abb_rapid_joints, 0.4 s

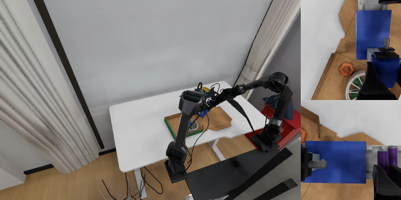R joints 31 103 -51 -51 21 46, 352 -137 129, 50 2 -87, 47 -84 26, 13. L joints -45 113 -73 -9 31 25, 311 -28 147, 19 -37 -91, -88 -47 0, 34. Camera -323 530 961, 70 -20 -69, -28 -96 -1
T_ROB_R: MoveAbsJ [31.0,103.5,-50.5,-50.7,20.8,45.8], vmax, fine, tool0;
T_ROB_R: g_MoveTo 13.1;
T_ROB_L: MoveAbsJ [-44.7,112.7,-73.2,-9.1,30.9,24.7], vmax, fine, tool0;
T_ROB_L: g_MoveTo 33.7;

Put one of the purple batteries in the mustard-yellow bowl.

T_ROB_R: MoveAbsJ [27.5,102.5,-55.0,-38.6,23.4,30.1], vmax, fine, tool0;
T_ROB_R: g_MoveTo 0.0;
T_ROB_L: g_MoveTo 20.1;
